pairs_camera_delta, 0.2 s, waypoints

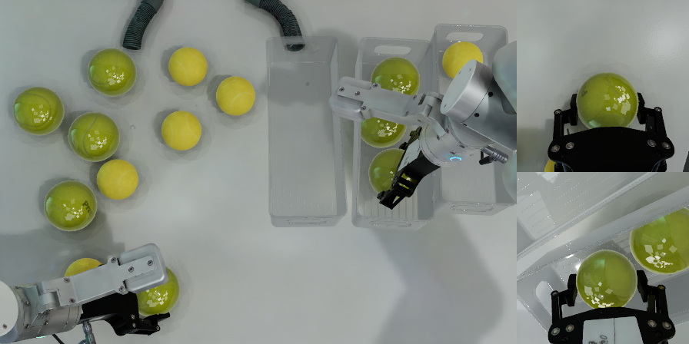R 185 0 856, -16 24 96, 44 -85 29, 68. L -139 152 824, 54 4 84, 35 90 -27, 62. Camera 867, -1 -28 -96

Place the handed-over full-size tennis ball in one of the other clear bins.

R: position x=+1 y=-8 z=-28 rotation rx=+1.3 ry=-1.8 rz=-1.4 grip=+1 | L: position x=+5 y=-14 z=-34 rotation rx=-1.5 ry=+2.1 rz=-1.0 grip=-13
